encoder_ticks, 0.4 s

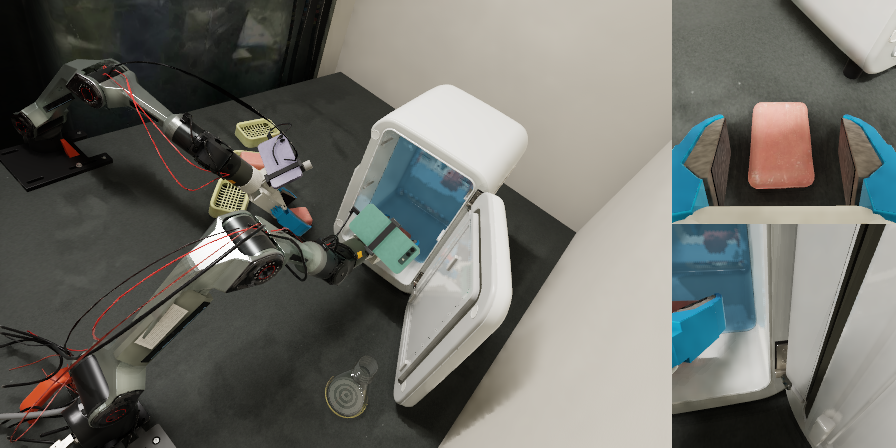R joints -9 130 -81 -16 -34 150, 682 -228 90, 91 24 -33, 25 -97 0, 85. L joints 18 131 -112 44 48 67, 495 -49 30, 73 -11 -67, -12 -99 3, 94. Camera 14 -653 786, 52 50 -69, 83 -50 27
1951,3532,1126,1871,1663,3756,85,2249,3534,769,2553,2595,2813,94

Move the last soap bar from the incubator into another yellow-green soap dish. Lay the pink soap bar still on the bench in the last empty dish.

1954,3540,1126,1873,1657,3749,84,2254,3536,774,2559,2609,2815,95
